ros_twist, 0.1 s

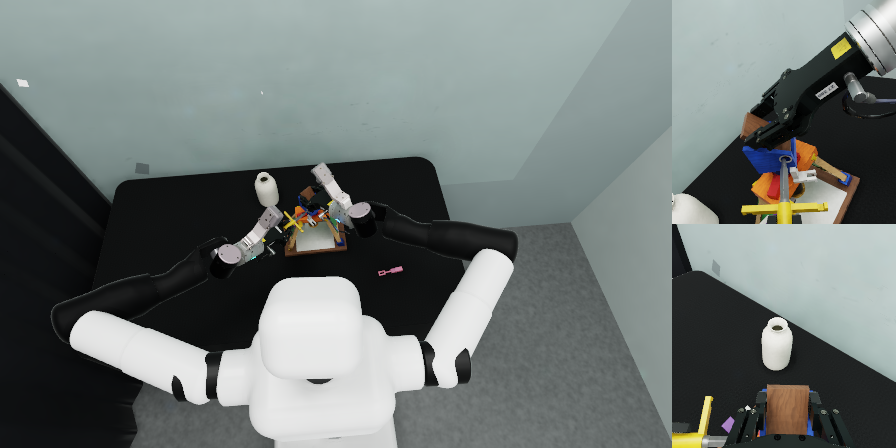R 541 24 267, 68 57 -46, 65 -76 3, 40. L 456 89 229, 66 -58 -48, -73 -64 -23, 15. Camera -132 -21 1238, 50 -3 -87, -6 -100 0

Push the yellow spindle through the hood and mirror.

right_twist: {linear: {x: 0.000, y: 0.000, z: 0.000}, angular: {x: 0.00, y: 0.00, z: 0.00}}
right_gripper: {position: 0.000}
left_twist: {linear: {x: 0.015, y: -0.006, z: -0.003}, angular: {x: 0.00, y: 0.00, z: 0.00}}
left_gripper: {position: 0.000}
